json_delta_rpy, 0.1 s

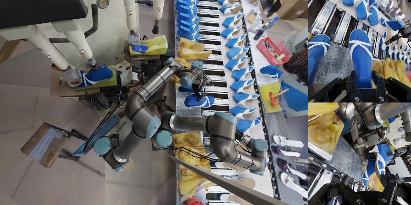R 62 -706 188, 69 59 -41, 50 2 87, 87. L 293 -524 259, -47 -21 -86, -86 -10 50, 52. Camera -25 -84 1347, 27 -8 -96, -10 -99 5

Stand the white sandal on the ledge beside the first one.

{"right": {"position": {"x": -18.7, "y": -10.6, "z": -5.7}, "rotation": {"roll": -2.2, "pitch": 5.7, "yaw": -2.2}, "grip": 1.00}, "left": {"position": {"x": 1.5, "y": -0.9, "z": -7.3}, "rotation": {"roll": 0.9, "pitch": -2.2, "yaw": -1.8}, "grip": 0.14}}
